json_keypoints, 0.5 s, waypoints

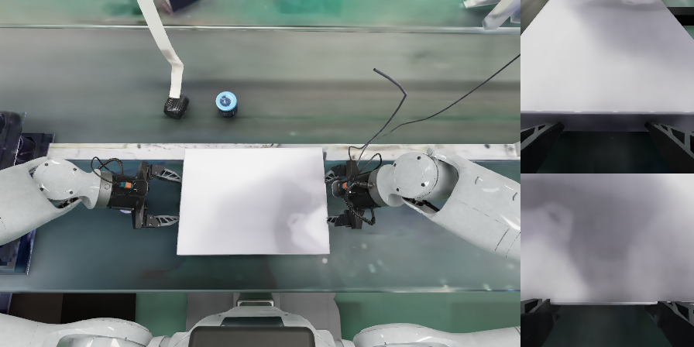R 291 -170 108, 0 51 -86, 100 0 0, 78. L 290 188 105, 1 -77 -64, -100 -1 0, 79. Camera 150 -7 847, 27 0 -96, 1 -100 0
{"right": {"points": [291.5, -231.4, 211.0, 242.5, -170.3, 107.7, 340.5, -169.9, 108.0]}, "left": {"points": [289.0, 280.8, 180.9, 240.9, 187.7, 104.5, 339.6, 188.9, 104.5]}}

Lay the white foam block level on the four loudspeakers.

{"right": {"points": [291.4, -234.4, 199.5, 241.4, -171.6, 97.6, 340.2, -170.8, 97.4]}, "left": {"points": [287.4, 290.5, 169.1, 238.8, 195.8, 94.9, 337.6, 196.6, 95.0]}}
